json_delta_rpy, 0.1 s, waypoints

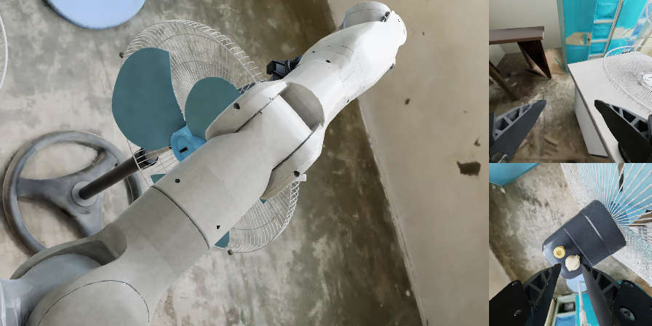R 353 -692 332, 2 -5 -100, 22 97 -4, 35. L 459 318 120, 80 -19 -57, -25 -97 -3, 82. Camera -20 4 1150, 23 -57 -79, -16 -82 55

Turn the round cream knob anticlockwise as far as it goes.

{"right": {"position": {"x": 0.4, "y": 2.0, "z": -12.0}, "rotation": {"roll": 0.4, "pitch": -0.3, "yaw": 0.4}, "grip": 0.40}}
